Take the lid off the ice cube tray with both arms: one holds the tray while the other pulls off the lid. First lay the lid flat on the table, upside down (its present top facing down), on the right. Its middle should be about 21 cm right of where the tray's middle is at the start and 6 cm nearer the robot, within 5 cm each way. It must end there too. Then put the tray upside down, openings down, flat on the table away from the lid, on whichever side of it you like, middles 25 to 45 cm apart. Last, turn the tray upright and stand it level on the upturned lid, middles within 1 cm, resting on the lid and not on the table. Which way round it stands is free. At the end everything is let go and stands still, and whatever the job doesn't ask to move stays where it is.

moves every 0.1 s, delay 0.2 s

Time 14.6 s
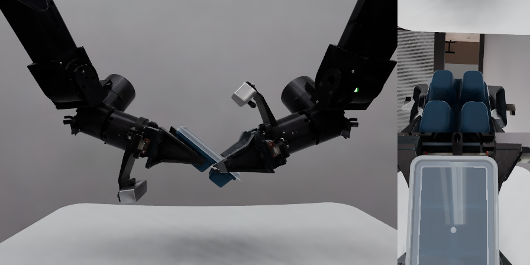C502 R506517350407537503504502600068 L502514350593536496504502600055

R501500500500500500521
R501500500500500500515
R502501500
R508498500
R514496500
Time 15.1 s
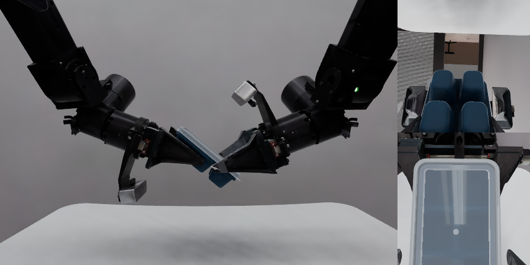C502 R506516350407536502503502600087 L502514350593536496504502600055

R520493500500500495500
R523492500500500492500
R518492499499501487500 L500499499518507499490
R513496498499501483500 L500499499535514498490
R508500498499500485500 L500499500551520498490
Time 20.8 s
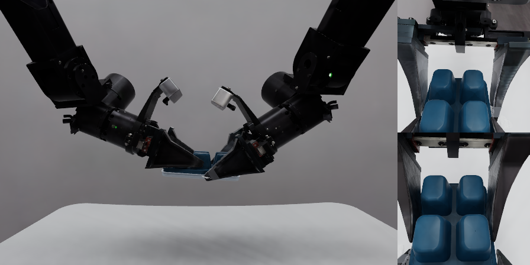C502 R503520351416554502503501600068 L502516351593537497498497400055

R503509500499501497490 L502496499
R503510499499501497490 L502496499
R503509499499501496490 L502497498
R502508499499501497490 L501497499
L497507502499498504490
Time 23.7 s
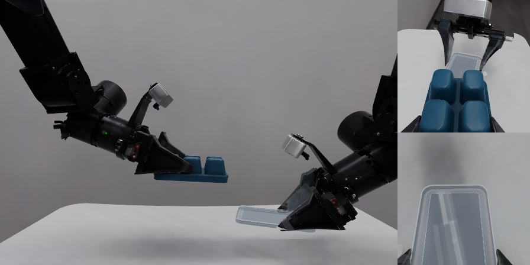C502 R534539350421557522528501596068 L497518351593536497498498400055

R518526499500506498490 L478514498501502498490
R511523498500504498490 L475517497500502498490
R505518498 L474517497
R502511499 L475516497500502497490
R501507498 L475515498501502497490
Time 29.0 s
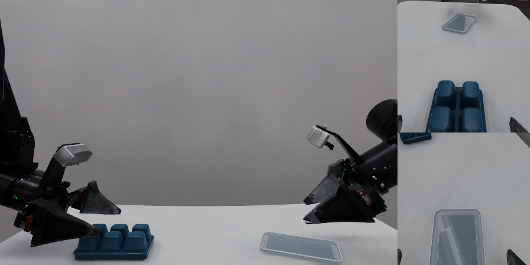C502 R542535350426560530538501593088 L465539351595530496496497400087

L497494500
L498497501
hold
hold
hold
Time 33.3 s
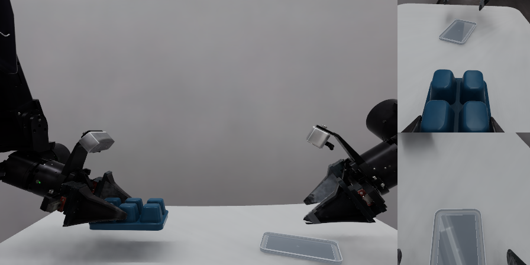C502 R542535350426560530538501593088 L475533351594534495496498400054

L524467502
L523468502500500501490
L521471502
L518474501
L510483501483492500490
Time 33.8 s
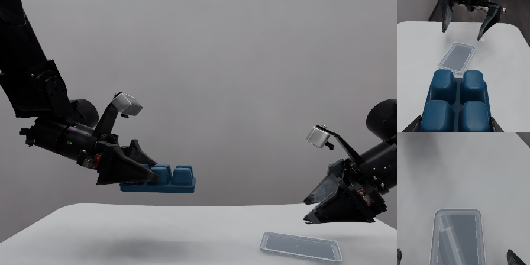C502 R542535350426560530538501593088 L486519350593535495496498400054

L504490503466486501490
L500496503451480501490
L500496502444478501490
R494496501500498502500 L500496502441477501490
R489492501501496503500 L500496502440477501490
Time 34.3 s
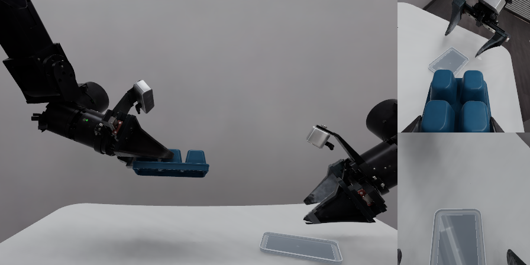C502 R542535350426560530538501593088 L490515350593536495513454412054

R478484500501493505500 L500496502442478501490
R471479499501492506500 L499496503444479501490
R476482500501493506500 L500496502460485501490
R477482500501493506500 L500496502462485501490
R474480500501492506500 L500497501459484501490
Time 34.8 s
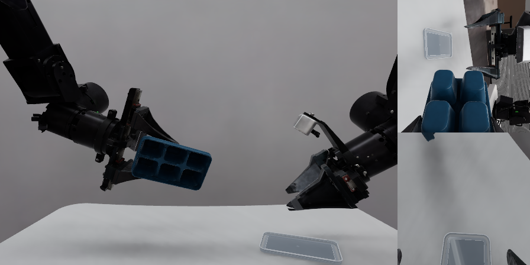C502 R534529350420555524529501596088 L490515350593536495536407488054

R474481500501492506500 L500497502463485500490
R473480500501492507500 L500497502461485500490
R471478500500492507500 L500496502457483501490
R473480500500493506500 L500496502462485500490
R473483500500493506500 L500497502459484501490
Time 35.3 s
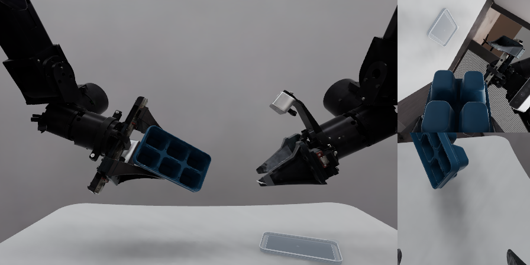C502 R522520350412546515517501599088 L490515349593536495533422552054

R470484500500492506500 L500497502453482501490
R475488500500494505500 L500497501462485500490
R475496501500496504500 L500497501464486500490
R474502502500498502500 L500496502465486500490
R476502502 L500496502471489500490
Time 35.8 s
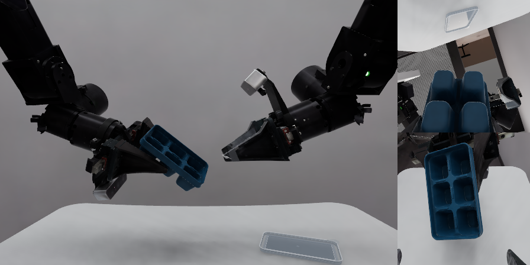C502 R509512350407538504505501600088 L490514349593536495516472595054

R481503504 L500496502485494500490
R485506506 L500496501495498499490
R486507505 L500496501
R488506505 L500496502
R490504505 L500496501
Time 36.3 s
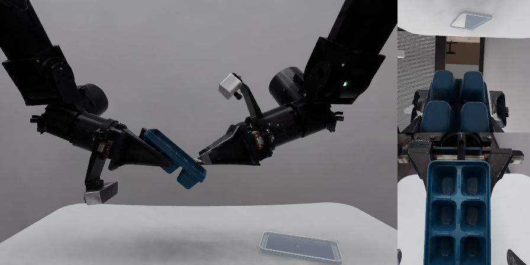C502 R500514349407536502503502600088 L490514350593536495504502600054

R493503505 L500496501
R493503505 L500496501
R492504505 L500497501
R492505504 L500497500
R493504504 L501497500
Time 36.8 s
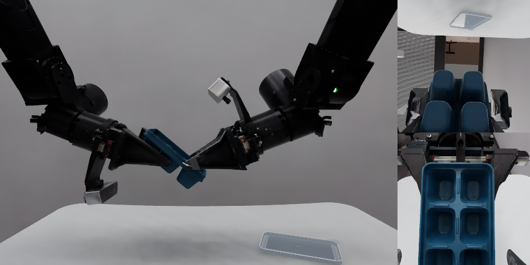C502 R496515350407536502503502600088 L490514350593536495504502600054

R496503505 L500498500
R498501504
R499501504
R499501504
R499501504
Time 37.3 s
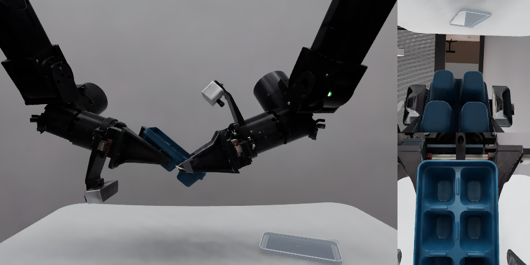C502 R494516350407536502503503600088 L490513350593535495504502600054

R499501504
R499501503
hold
hold
hold
hold
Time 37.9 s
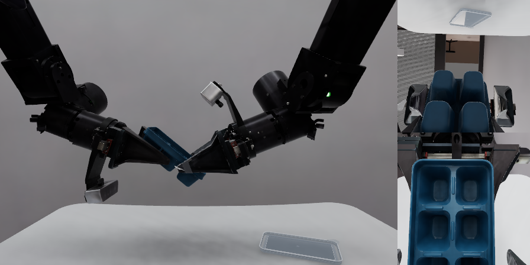C502 R494516351407537503504501600088 L490513350593535495504502600054

R498501499500500501489
R497501499500500501489
R498501499500500500494
R500501498
R500501499500500500471
R501501499500500500471
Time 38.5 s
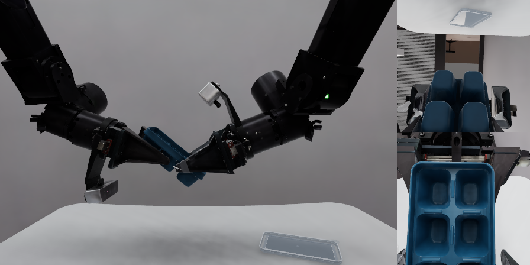C502 R493516351407536503504501600077 L490513350593535495504502600054

R501501499500500500483
R501501499500500500485
R501501500500500500485
R501501500500500499485
L500500500500500500535
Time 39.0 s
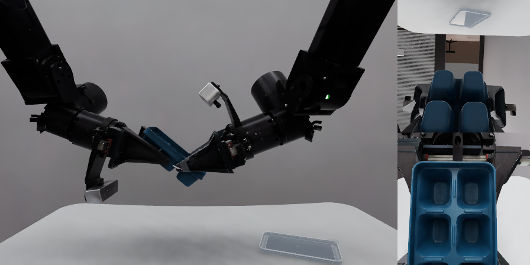C502 R493516351407536503504501600064 L490513350593535495504502600054

L500500500500500500535
L499500500500500501527
L498500501500500501508
R505498500 L495499501
R510498500 L491498501
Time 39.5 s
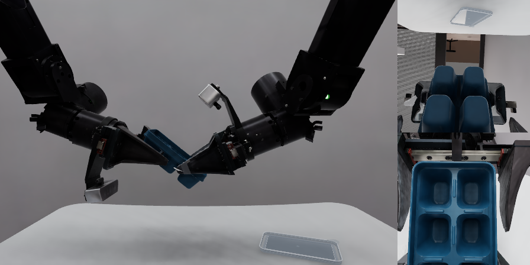C502 R493517350407537503504501600064 L490513350594535495505502600087

R522500498499500500490 L484494501
R530500497499500499490 L479490501
R534504497499502494490 L477486500
R535509497498503490490 L478484498
R523508497499502492490 L486489497
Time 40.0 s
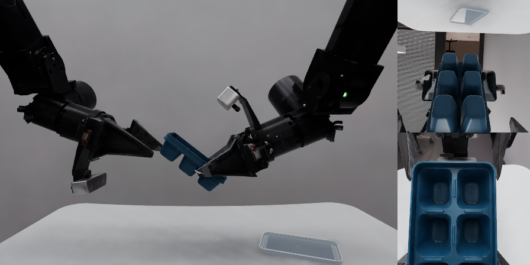C502 R503519351408539505507502600064 L483510351593535496504502600087

R523512497498504490490 L487489497
R528515497497505486490 L486487498
R523512498498504489490 L488489499
R526514498498505488490 L492493498
R529515498497506486490 L494495498
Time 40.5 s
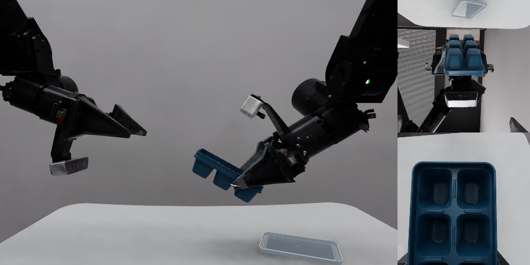C502 R516524350417555510514504599064 L476503351593535496504501600087

R523511498497505488490 L495496499
R525513498497505488490 L497498499
R529515498497506486490
R524513498498505489490
R526513498498505488490
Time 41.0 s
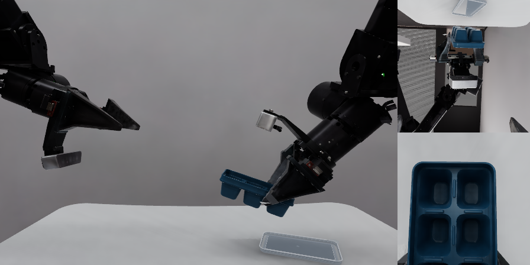C502 R528530349430570514523504597064 L474501351593535495504502600087

R527514498497505487490
R523512498497505489490
R519513498498504491490
R515514498498503492490
R513514498498503493490
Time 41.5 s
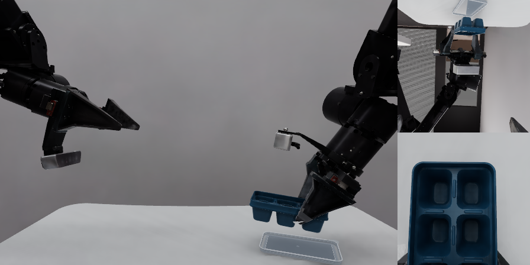C502 R540537349446583517532502595064 L474501351593535495505502600087

R509510499498502496490
R505509499
R502510499
R501510500
R501509500500500499490
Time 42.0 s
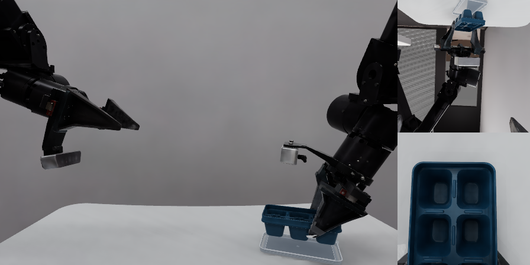C502 R544541349453587516535502593064 L474501351593535495505502600087

R501508500
R501508499
R500509499
R500506499
R500503499
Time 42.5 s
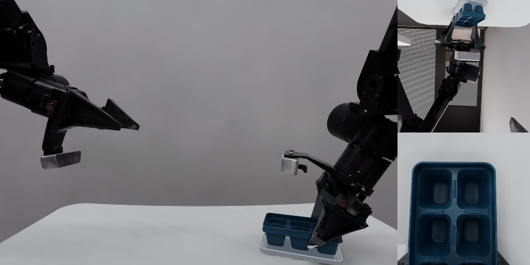C502 R545545349454587517536501593064 L474501351593535495505502600087

R500502499
R500502499
R500502499
R500502499
R500502499
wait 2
R501501499499500499525
R501500499499500499525
R501499499500500499518
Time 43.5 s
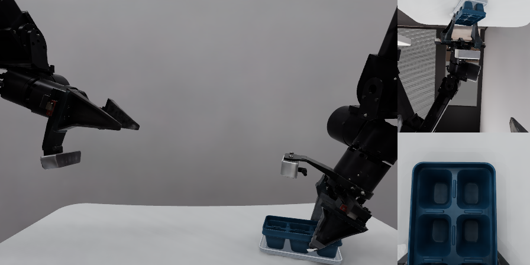C502 R545546349453587517535501593067 L474501351593535495505502600087

R500497500
R503491500
R505485500
R509474498
R513467496
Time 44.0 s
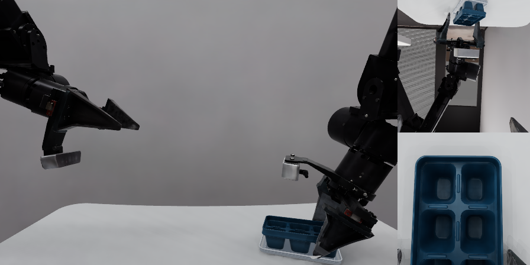C502 R545546348454588516535501594088 L474501351593535495505502600087

R514463495
R513463494
R509471494
R506478495
R502488496
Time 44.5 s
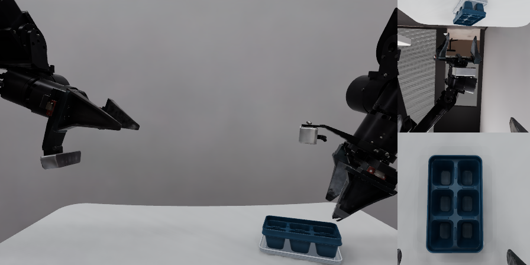C502 R552532347455588517536500593088 L474501351593535495505502600087

R500493499
R499495500
R499495501
R499495501
R499495501
R499496501
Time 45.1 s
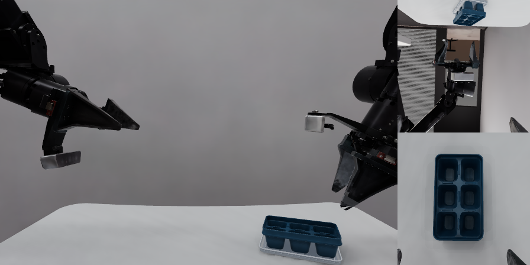C502 R553529345455588516535501594088 L474501351593535495505502600087

R499498500
hold
hold
hold
hold
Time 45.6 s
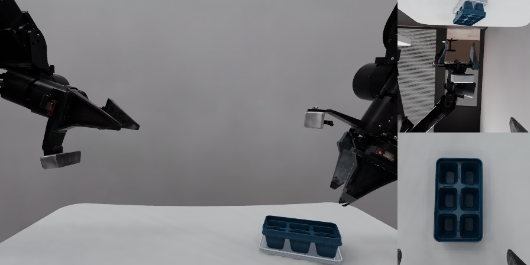C502 R553528346454587516535501594088 L474501351593535495505502600087

hold
hold
hold
hold
hold
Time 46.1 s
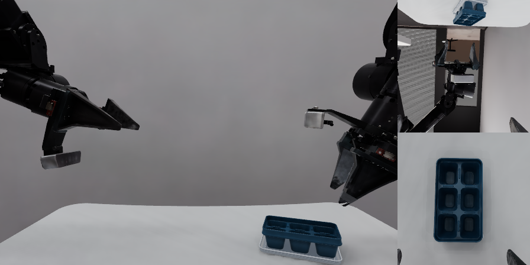C502 R553528346454587516535501594088 L474501351593535495505502600087

hold
hold
hold
hold
hold
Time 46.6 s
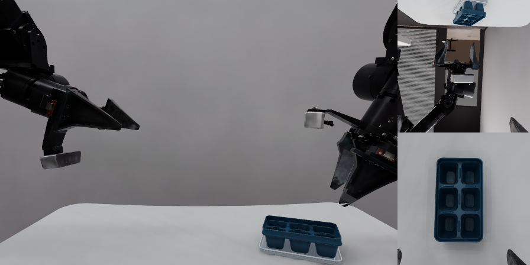C502 R553528345454587516535501594088 L474501351593535495505502600087

done
